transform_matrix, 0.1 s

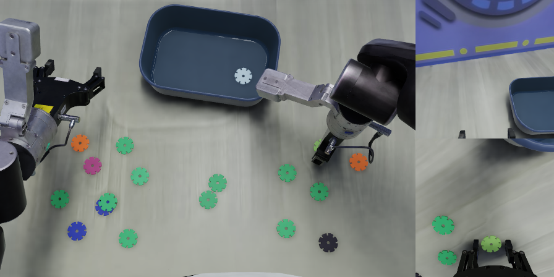R 380 -205 15, 1 0 -100, 86 -50 1, 43. L 462 216 156, 81 -14 -57, -17 -98 -1, 69. Camera 149 2 858, 28 0 -96, -1 -100 -1
right matrix: 0.502 0.865 0.006 0.380 0.865 -0.502 -0.002 -0.205 0.001 0.006 -1.000 0.015; gripper: 0.043
left matrix: 0.564 -0.174 0.807 0.462 -0.106 -0.985 -0.138 0.216 0.819 -0.008 -0.574 0.156; gripper: 0.069

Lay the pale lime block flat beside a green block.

right matrix: 0.502 0.865 -0.002 0.378 0.865 -0.502 0.000 -0.204 -0.001 -0.002 -1.000 0.012; gripper: 0.024
